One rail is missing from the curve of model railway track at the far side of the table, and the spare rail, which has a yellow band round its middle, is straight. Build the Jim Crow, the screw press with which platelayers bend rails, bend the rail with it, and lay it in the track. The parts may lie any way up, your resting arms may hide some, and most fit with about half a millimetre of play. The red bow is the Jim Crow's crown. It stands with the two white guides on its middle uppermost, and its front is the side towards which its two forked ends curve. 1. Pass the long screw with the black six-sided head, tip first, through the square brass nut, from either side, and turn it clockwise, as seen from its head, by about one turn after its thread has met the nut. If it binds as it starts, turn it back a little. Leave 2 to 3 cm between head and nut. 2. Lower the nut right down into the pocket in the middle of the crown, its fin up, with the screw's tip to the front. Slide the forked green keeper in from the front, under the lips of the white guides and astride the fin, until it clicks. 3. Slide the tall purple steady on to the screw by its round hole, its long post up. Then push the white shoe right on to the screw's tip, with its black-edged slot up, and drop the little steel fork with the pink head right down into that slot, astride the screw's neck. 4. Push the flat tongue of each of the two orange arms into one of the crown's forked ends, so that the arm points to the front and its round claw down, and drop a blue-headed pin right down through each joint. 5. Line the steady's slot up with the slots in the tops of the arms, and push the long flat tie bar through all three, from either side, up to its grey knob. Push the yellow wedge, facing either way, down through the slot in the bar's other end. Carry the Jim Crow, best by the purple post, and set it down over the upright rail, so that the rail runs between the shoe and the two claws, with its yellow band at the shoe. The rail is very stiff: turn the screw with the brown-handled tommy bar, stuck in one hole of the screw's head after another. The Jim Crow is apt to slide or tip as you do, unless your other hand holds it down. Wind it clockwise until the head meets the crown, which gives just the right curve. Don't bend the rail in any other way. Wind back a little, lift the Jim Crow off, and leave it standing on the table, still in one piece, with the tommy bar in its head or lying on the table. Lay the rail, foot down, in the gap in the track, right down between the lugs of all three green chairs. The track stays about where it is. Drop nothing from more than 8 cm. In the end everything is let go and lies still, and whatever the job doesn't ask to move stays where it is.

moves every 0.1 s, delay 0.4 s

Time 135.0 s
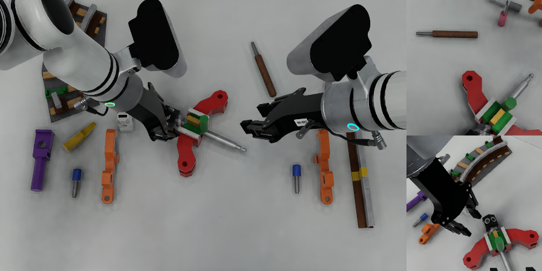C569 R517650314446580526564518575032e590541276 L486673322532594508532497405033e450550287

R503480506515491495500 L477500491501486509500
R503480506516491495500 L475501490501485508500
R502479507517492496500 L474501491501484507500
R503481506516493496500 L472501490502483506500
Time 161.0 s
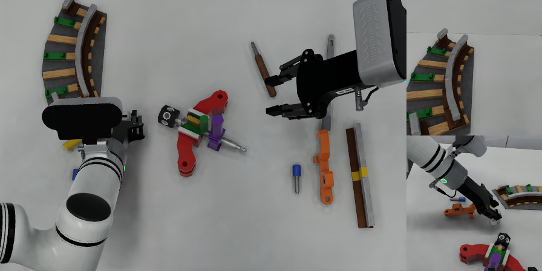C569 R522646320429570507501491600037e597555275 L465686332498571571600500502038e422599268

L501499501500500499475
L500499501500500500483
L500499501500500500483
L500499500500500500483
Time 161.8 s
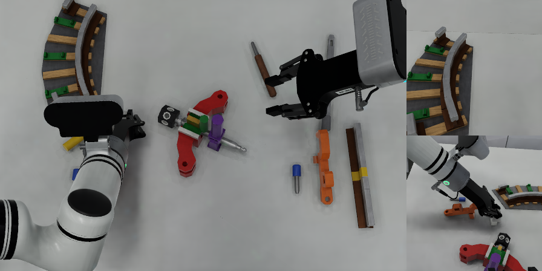C569 R522646320429570507501491600037e597555275 L465687333499571571600500502019e423599268

L503489500499504501490
L506478499497508501490
L508476500496513502490
L509482499496517503490
L512485498496518503490
L513486498496518503490
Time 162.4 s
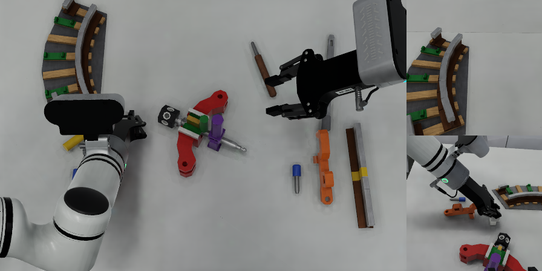C569 R522646320429570507501491600037e597555275 L467684332502572569600500498019e421596269

L515486498497518502490
L515486498497519502490
L515486497498519502490
L515485498498518501490
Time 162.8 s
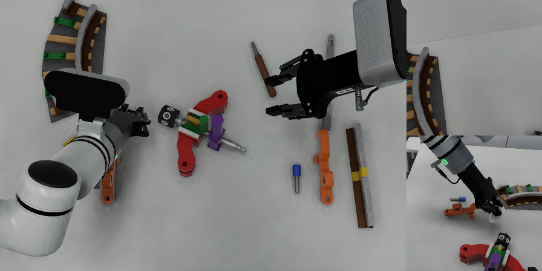C569 R522646320429570507501491600037e597555275 L472677330515577562596503473019e416584275

L515487496498519500490
L516486498499519500490
L515487498500519500490
L517486498501519499490
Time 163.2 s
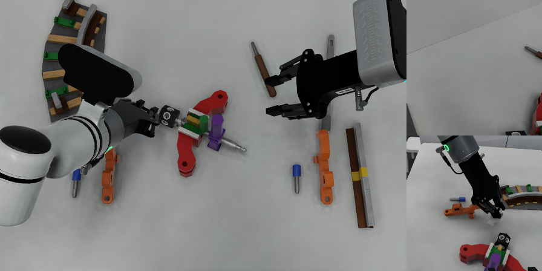C569 R522646320429570507501491600037e597555275 L479672328529580552585504447019e415571279

L516486498501519499490
L516487497501519499490
L517486497502519498490
L517487496502519497490
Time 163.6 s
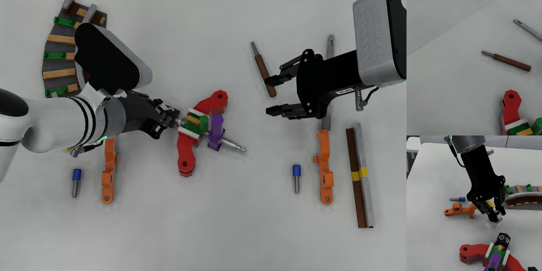C569 R522646320429570507501491600037e597555275 L485668326541581542569503428019e416562281

L516488496502519497490
L516488496502519497490
L517489494502519496490
L517489493503519495490
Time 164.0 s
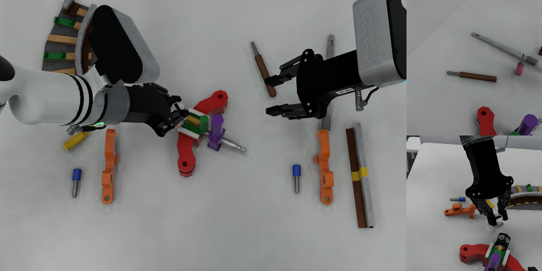C569 R522646320429570507501491600037e597555275 L492662324554579529543503410019e419555283

L517490492503518495490
L516491492503518495490
L510495494501511496490
L503500497
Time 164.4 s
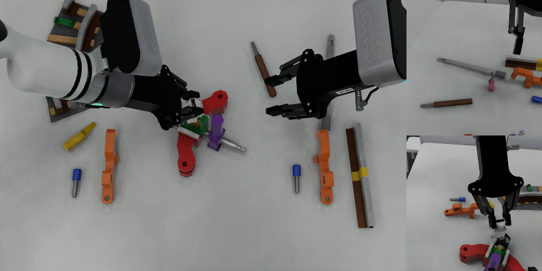C569 R522646320429570507501491600037e597555275 L499657323564575515517505402019e422555284

L500503497
L500502499
hold
hold
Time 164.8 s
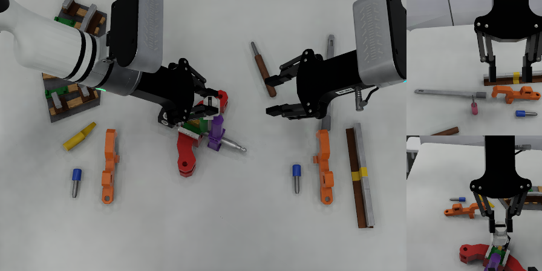C569 R522646320429570507501491600037e597555275 L504653321571570505499509400019e424558285

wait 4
R486507500
R473513501
R476511499
R478511498
R479514500500501500500
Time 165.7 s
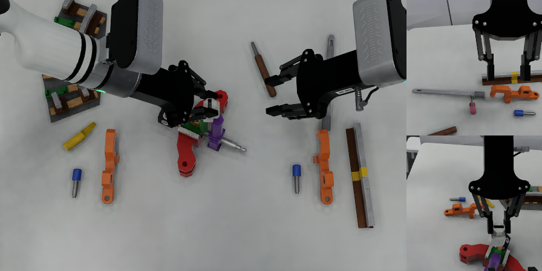C569 R522646320429570507501491600037e596556275 L504654321571570504498508400019e424559285

R479512500
R484511500
R488510501
R491509500
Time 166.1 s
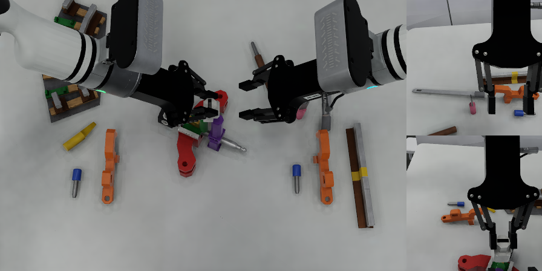C569 R512651321429570507502491600037e592559278 L504654321571570504498508400019e424559285

R492508500
R495506501
R496505501
R495505500
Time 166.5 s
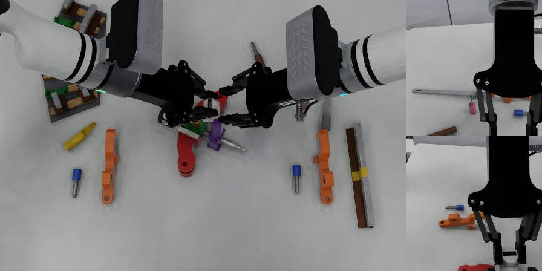C569 R506655321429570508502491600037e588563280 L504654321571570504498508400019e424559285

R495506500
R495506501
R497504500
R498501499500499499463
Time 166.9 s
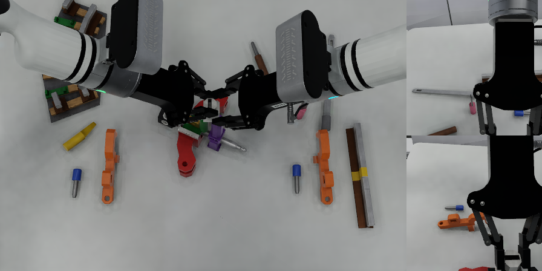C569 R504657321429570508502492600037e586565281 L504654321571570504498508400019e424559285

R500500500500499499463
R500500500500500500476
R500500500500500500479
R500500500500500500479
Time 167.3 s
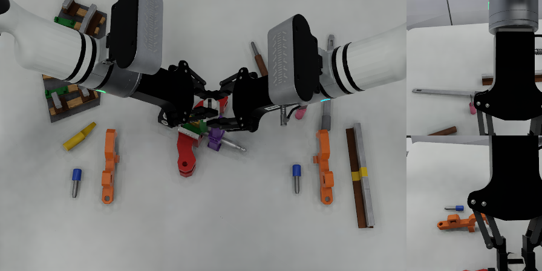C569 R502659321429570508502492600031e585567281 L504654321571570504498508400019e424559285

R500500500500500500479
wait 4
L500500500500499500523
L500500500500499500523
L500499500500500500518
hold
hold
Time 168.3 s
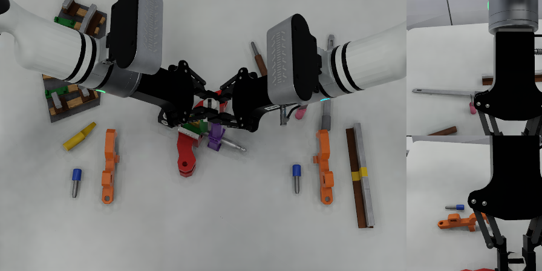C569 R502659321429570507502492600022e585566281 L504654321571570504498508400019e424559285

hold
hold
L497496500
L493493499
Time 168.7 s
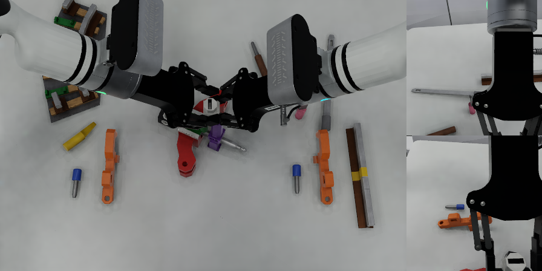C569 R502659321429570507502492600022e585566281 L504654321571570504498508400039e423558285

R514500495499504500490 L486486499
R528500490498508499490 L480481499
R538501489498511499490 L477478501
R527500495499508499490 L483486501
R525509494499508499490 L494503496498495499500
R526515492499509500490 L502516489494490497500
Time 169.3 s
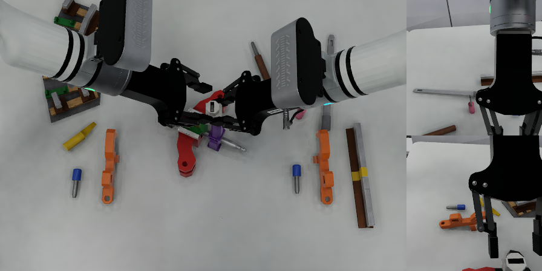C569 R503659320429570508503492600022e586566281 L501651320571570504498508400039e421556284

R528518489498509500490 L503518488493490496500
R517524495498510500490 L503517489493491496500
R509532497498510501490 L503518489493491496500
R504537496497510501490 L504519488493491495500
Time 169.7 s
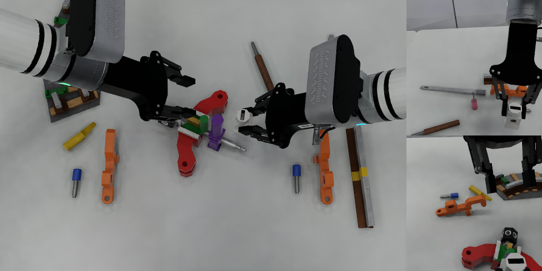C569 R516661316431571516517494598022e597564274 L496647320572569507503506400039e416552281

R503526496498507501490 L503513491495494497500
R500525497499507501490 L503515489494493497500
R501532500498509501490 L505517488493491495500
R500533497497508501490 L504519486492491495500
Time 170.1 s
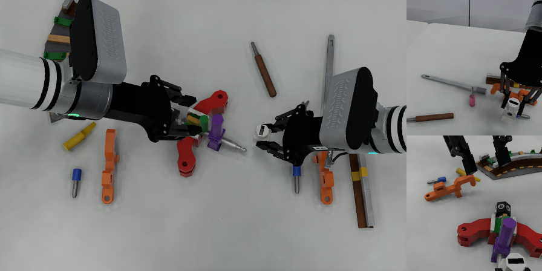C569 R522669314433571523528496596022e602571269 L497652316574567510516498401039e413558280

R498530497499504501490 L504522485491489494500
R498530497500502501490 L506525484489487492500
R498520496 L506530480487487492500
R496506495 L506529481487487492500
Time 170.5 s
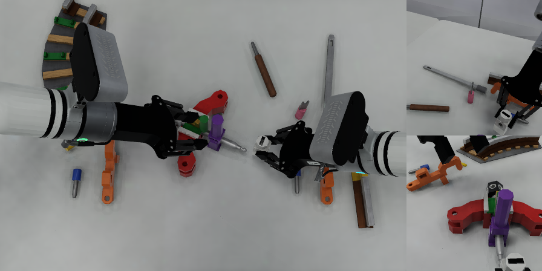C569 R524683314436571530541499591022e601583265 L498659312577563514528487405039e409567277

L507528481488487491500
L507528481488487490500
L507526482488488491500
L507521484490491492500
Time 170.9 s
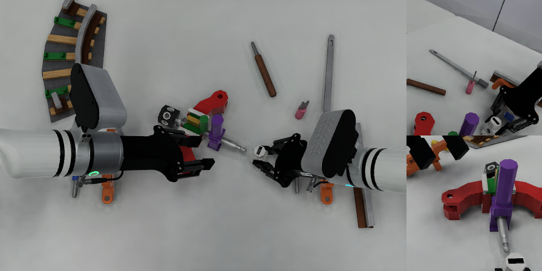C569 R524692314437571532544499590022e598592261 L500667308580557519540473413039e407579271

L507515488492493493500
L505509492495496496500
L504507493496497497500
L503508494496496496500
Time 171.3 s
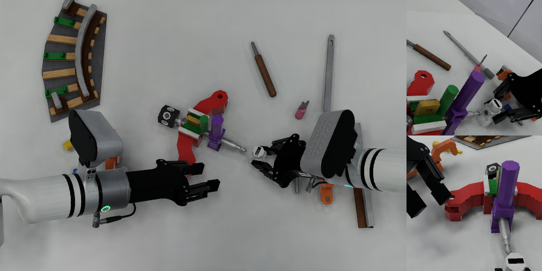C569 R523692314436570531544500590022e598592261 L502679301582551525550454427039e407594262

L503509493496496496500
L504507493496497497500
L503506495497498498500
L503506496497498498500
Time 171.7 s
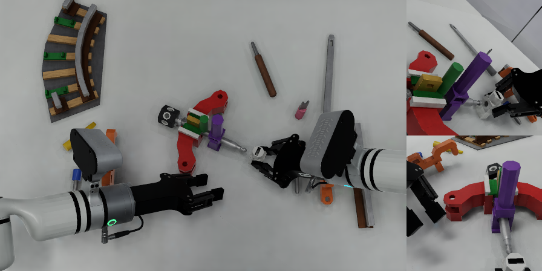C569 R523692313436570531544500590022e598592261 L504683298584547527552444435039e410600257

L503506495497498497500
L503505495497498497500
L502503496
L502501498
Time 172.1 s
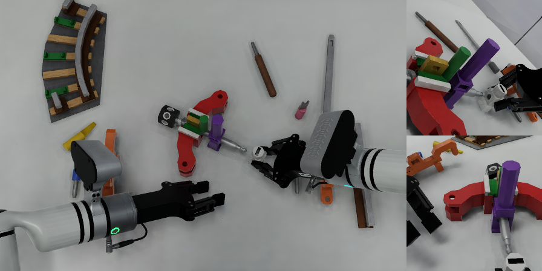C569 R523692313436570531544500590022e598592261 L504686297584545529553440440039e412604255

hold
hold
hold
hold
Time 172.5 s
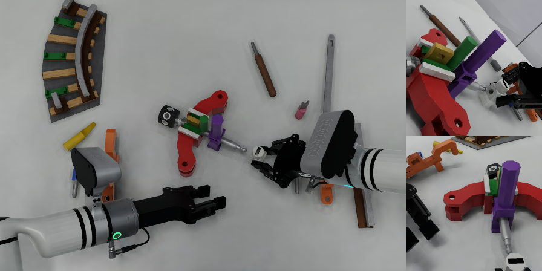C569 R523692313436570531544500590022e598592261 L505688296585544529552436443039e414605254

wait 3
R498500502
R496500503501500501490
R495500503
R495501500
R496501500
R496501502
R496500503
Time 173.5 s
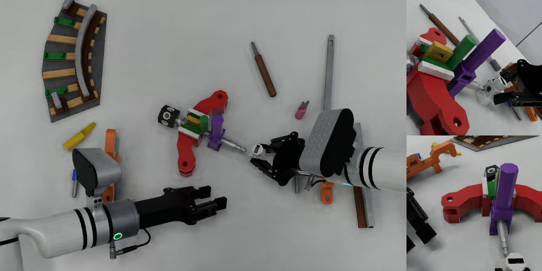C569 R522692315436570532544499590022e598593261 L505688295585544529552436443039e414606254

R495500502
R495500502
R495501502
R497501502
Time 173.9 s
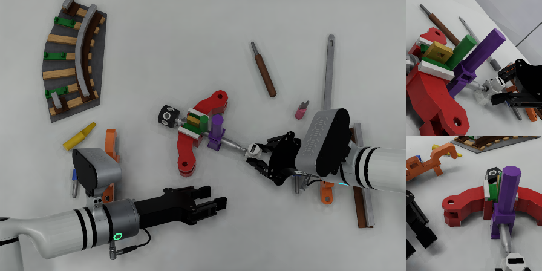C569 R521692315436569532544499590022e597594261 L505688295585544529552436443039e414606254

hold
hold
hold
R498500501
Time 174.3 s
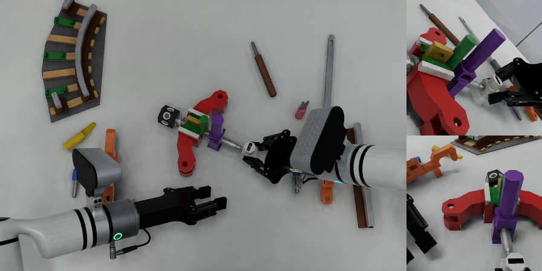C569 R519692315436569532544499590022e596594262 L505688295585544529552436443040e414606254

R496500502
R495500502
R495500502
R495500502
R495500503
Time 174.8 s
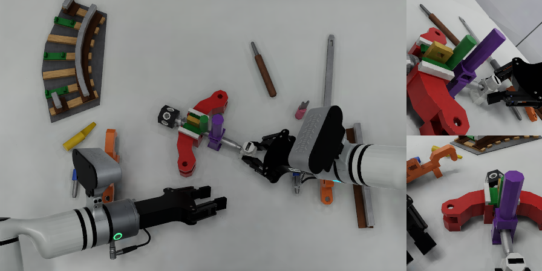C569 R519692316436569532544499590022e595594263 L505688295585544529552436443040e414606254

R497500502
hold
hold
hold
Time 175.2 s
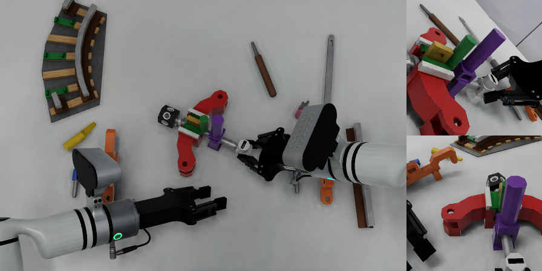C569 R517692317436569532544499590022e594594264 L505688295585544529552436443040e414606254

R499500500500500500521 L498498500497499508488
R499500500500500500521 L497497501494499515488
R500500500500500500518 L493495505494500518492
L491496506494499519500
L493495505494499519500
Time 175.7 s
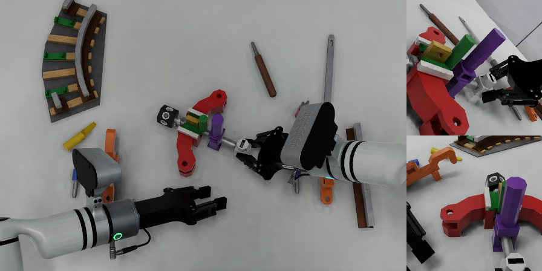C569 R516692317436570532544499590023e593594264 L505688295584546529554437444038e413604255

L494495504493500518500
L494494506494500518500
L495492506495501518500
R503496498 L497491505495501518500
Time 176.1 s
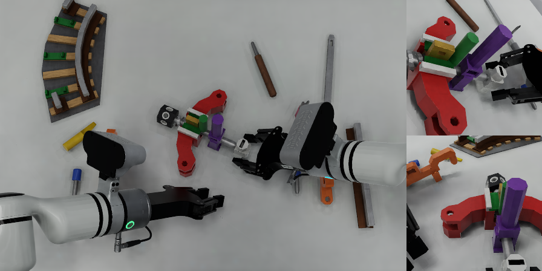C569 R516692317436569532544499590042e593594264 L504687295569568524569446452029e409595262

R506493496 L497491506495501518500
R511490495 L498490505494501518500
R515489495 L498490505494500518500
R515489495 L499489505494500518500
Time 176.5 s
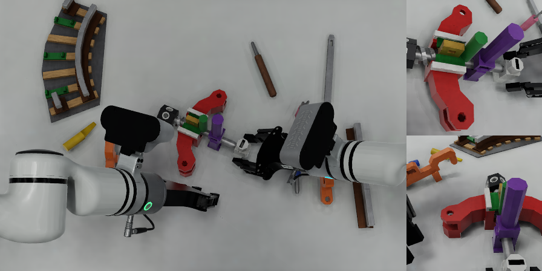C569 R516692317436569532544499590042e594594264 L501686296549586516582461459028e418583276

R515489495 L497489504494500518500
R517491498498508498490 L497487503494500518500
R519494502497515497490 L494487502494500518500
R520496503498517497493 L490480505497499514500
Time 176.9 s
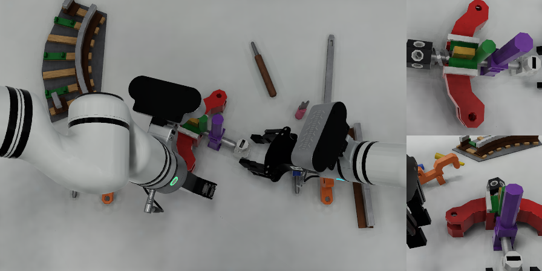C569 R519687315435569532543499590042e598590263 L498683298524597507590480462028e437569286

R520496503498518498500 L486474508500500510500
R512498501499511499500 L490481508501500505500
R512497501499511499500 L493485509505500495500
R515495502499516498500 L492483508508500487500
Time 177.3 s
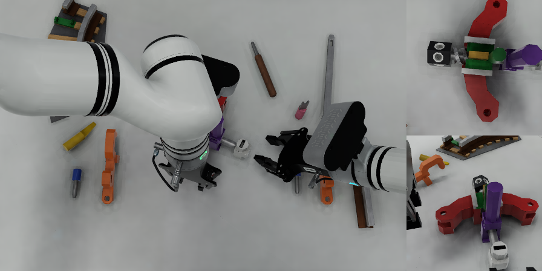C569 R525684314442572538555500583033e604586261 L495678299499600499593500464028e452565287

R518495502499519499500 L488483511510500484500
R518496501499519500500 L490486511510500483500
R517497500500518500500 L493489508510500482500
R516496500501518500500 L493490508509500482500
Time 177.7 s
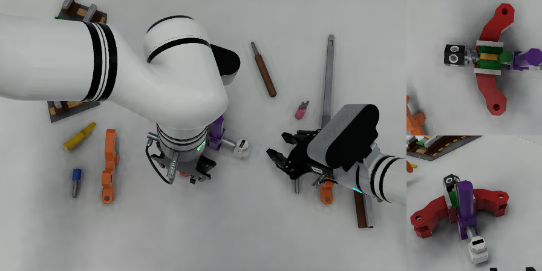C569 R530683316450573547569500573032e606586257 L492671301496600501593504464028e452560288

R516496500501518500500 L492491506509500483500
R515496500501518501500 L492492505509499483500
R514495501502518502500 L493493504509500483500
R514495501503518502500 L492494503508499484500
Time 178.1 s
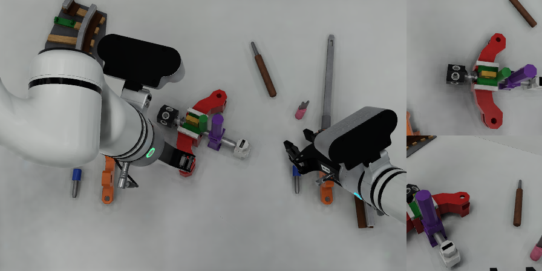C569 R538680317465574558586500552032e608590250 L490666304521597515592486464028e431553287

R507498500502511501500 L491496502507499484500
R500500498500503500500 L492497501507499483500
L492497501508498483500
L492498500507498483500
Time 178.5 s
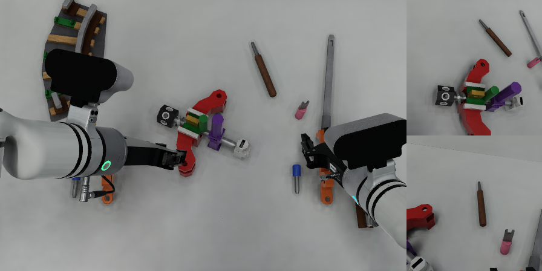C569 R546678318484572568597500524032e606598243 L488661306547584528585466459028e407561275

L493499498506499483500
L495497499507499482500
L497496499507499482500
L498496499507499482500
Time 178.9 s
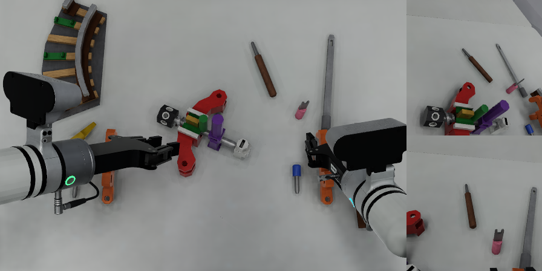C569 R547678318488571569598500517032e604602241 L487658308566565538574451454028e393574258

L499495500507500482500
L500495499507500482500
L501494501508500482500
L501494500508500482500
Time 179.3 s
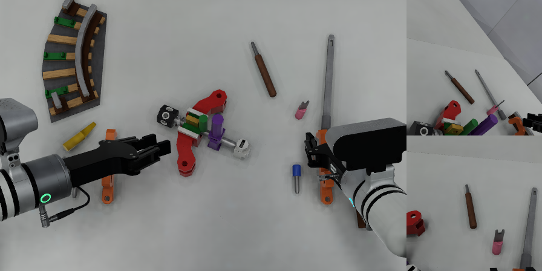C569 R547677318488571569598500518032e604602241 L485657308579542544561439449028e391586244

L503496499505500489500
L505498499501500496500
L503497501
hold
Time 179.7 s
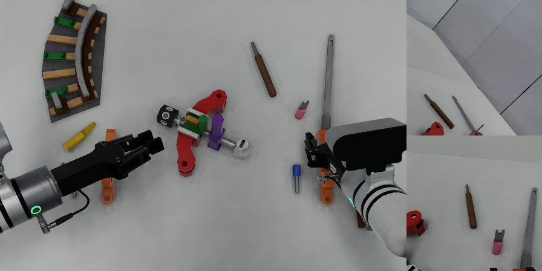C569 R547677318488571569598500518032e604602241 L483655309586519547547433443028e397598240

hold
hold
hold
hold
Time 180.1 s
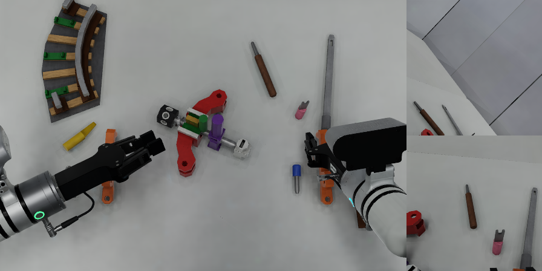C569 R547677318488571569598500518032e603602241 L484654308587509548540430440028e402603240

R498507513
R495515526501499500500
R495511522
R493510518
R494513520
R494512519
R494510514
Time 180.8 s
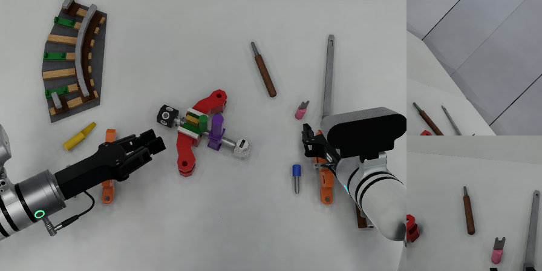C569 R547681323488571570598499518032e602602244 L484654309587509548540431440028e402603240

R496509511
R497509509
R497507507
R498504505
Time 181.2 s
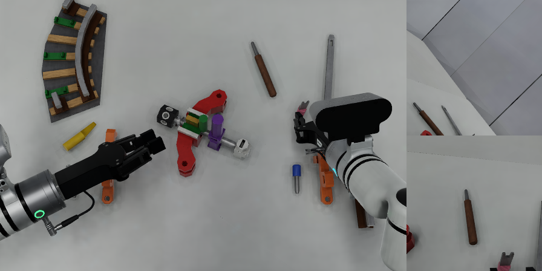C569 R545685331488571570598499519032e597603249 L484654309587509548540431440028e402603240

R498504505
R499505505
R498505505
R498505505
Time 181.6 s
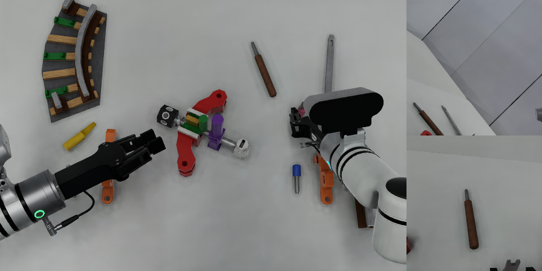C569 R544689334487571570598499519032e594605251 L484654309587509548540431440028e402603240

R498503504
R499501502500500500468
R499500501500500500468
R500500500500500500480
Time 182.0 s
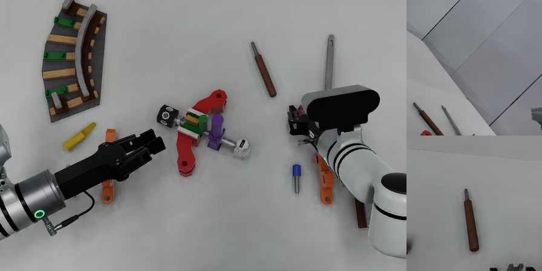C569 R544691336487571570598499518032e592605252 L484654309587509548540431440028e402603240

R501501500500500500488
R501501500500500500488
R501501500500500500488
hold
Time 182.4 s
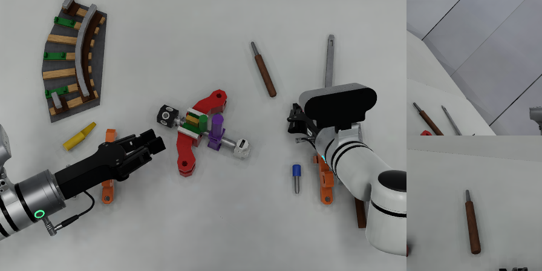C569 R543691337487571570598499519013e592605253 L484654309587509548540431440028e402603240

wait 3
R498490499500502505490
R496479498500504509490
R496480498500505513490
R496488497500507516490
R494492495499507517490
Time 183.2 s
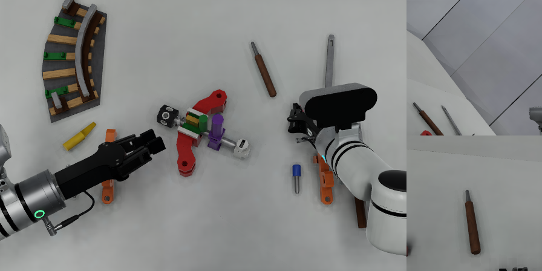C569 R543691337486570570598501518013e592605252 L484654309587509548540431440028e402603240

R490491495498506518490
R489491496498506518490
R490492495498506518490
R488493494497506518490
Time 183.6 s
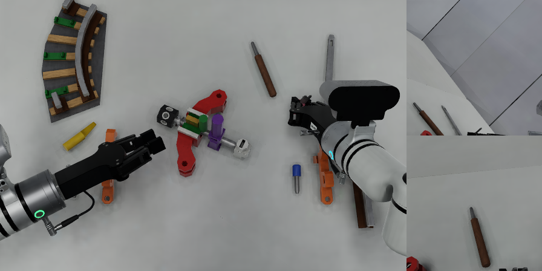C569 R540684336478567571597521510013e596605248 L484654309587509548540431440028e402603240

R487492494497506518490
R487491495497505518490
R488492495496505518490
R489493496495505518490
